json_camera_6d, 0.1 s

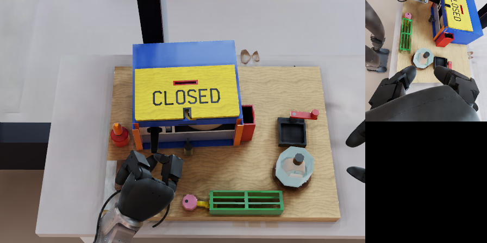R 268 54 755, -61 11 78, 1 -99 15, 30, tips -12 57 127, -12 95 125, -47 34 57. L -51 61 872, 9 -60 79, 83 -39 -39, 0, tips 20 74 116, 24 80 120, 51 33 44. Camera 892, -1 -45 -89
{"right": {"position": [0.268, 0.054, 0.755], "rotation": [-0.789, -0.100, -0.606, 0.010, -0.989, 0.150], "gripper": 0.030, "thumb": [-0.012, 0.057, 0.127], "index": [-0.012, 0.095, 0.125], "middle": [-0.047, 0.034, 0.057]}, "left": {"position": [-0.051, 0.061, 0.872], "rotation": [-0.549, -0.693, -0.467, 0.831, -0.392, -0.395], "gripper": 0.000, "thumb": [0.020, 0.074, 0.116], "index": [0.024, 0.080, 0.120], "middle": [0.051, 0.033, 0.044]}}

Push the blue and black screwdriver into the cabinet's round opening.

{"right": {"position": [0.268, 0.054, 0.756], "rotation": [-0.790, -0.099, -0.605, 0.010, -0.989, 0.149], "gripper": 0.036, "thumb": [-0.012, 0.057, 0.127], "index": [-0.012, 0.095, 0.125], "middle": [-0.047, 0.034, 0.057]}, "left": {"position": [-0.053, 0.053, 0.876], "rotation": [-0.562, -0.687, -0.460, 0.823, -0.407, -0.397], "gripper": 0.000, "thumb": [0.020, 0.074, 0.116], "index": [0.024, 0.080, 0.120], "middle": [0.051, 0.033, 0.044]}}
